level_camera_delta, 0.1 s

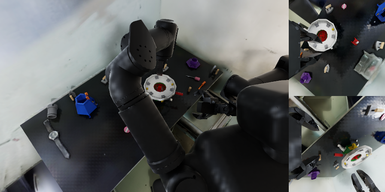R 267 740 444, -45 72 53, 6 -57 82, 94. L 91 624 577, 1 100 -1, 23 1 97, 41. Camera 767, 1 83 56, 100 -1 0

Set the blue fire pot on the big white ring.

R500500500 L476500492499493502538
